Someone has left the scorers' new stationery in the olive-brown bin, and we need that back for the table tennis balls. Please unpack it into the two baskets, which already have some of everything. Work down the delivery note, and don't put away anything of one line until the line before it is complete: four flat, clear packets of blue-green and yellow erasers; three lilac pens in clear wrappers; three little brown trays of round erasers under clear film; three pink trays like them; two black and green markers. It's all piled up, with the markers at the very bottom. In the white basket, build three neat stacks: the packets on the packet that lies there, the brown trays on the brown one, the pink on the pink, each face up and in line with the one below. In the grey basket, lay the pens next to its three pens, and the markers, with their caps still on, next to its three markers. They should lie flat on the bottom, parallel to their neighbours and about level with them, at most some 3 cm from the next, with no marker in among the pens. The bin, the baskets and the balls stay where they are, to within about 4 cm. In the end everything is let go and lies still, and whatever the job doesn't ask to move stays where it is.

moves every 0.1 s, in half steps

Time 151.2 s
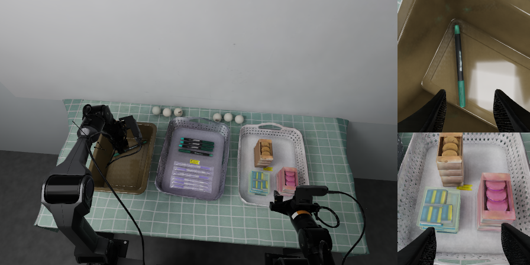C561 R573707308501571571600500499061 L430717360510598515546509412044

L448538505502486502500
L478526505
L492516502
L496512502
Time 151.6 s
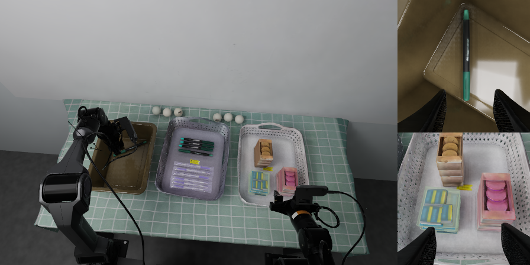C561 R573707308501571571600500499061 L426720360509598516549509413044

L496512502
L496512502
L496510502
L498508500
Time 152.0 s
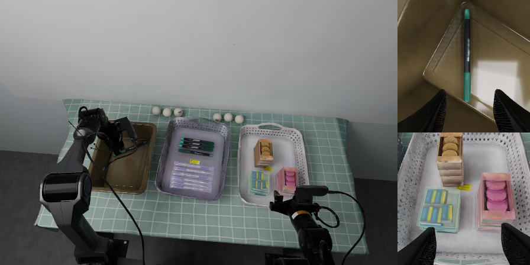C561 R573707308501571571600500499061 L426721360509598516549510413044

L498504500
hold
hold
hold
hold
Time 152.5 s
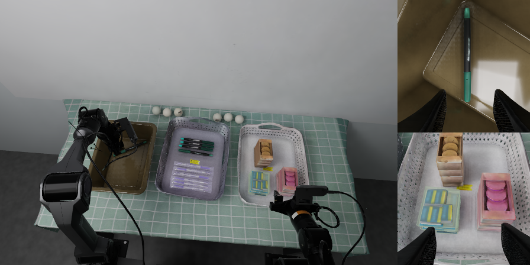C561 R573707308501571571600500499061 L426722360509598516549510413044

L509524509500500500484
L517546519500502500484
L524572525500500500491
L530586528
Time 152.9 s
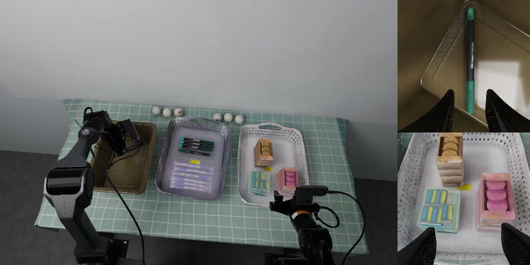C561 R573707308501571571600500499061 L427730363509598516549510413029

L528578524
L521566519
L517548513
L515538509
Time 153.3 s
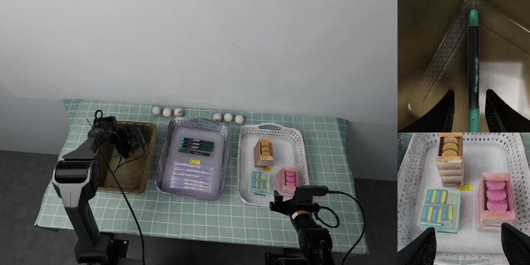C561 R573707308501571571600500499061 L428741366508598516548510413029

L514522505
L514510503
L514502501
L512498501
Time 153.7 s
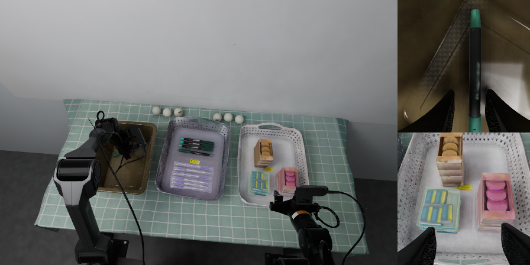C561 R573707308501571571600500499061 L429743366508598516549510413029

L512498499
L512498499
L510500499
L506500500
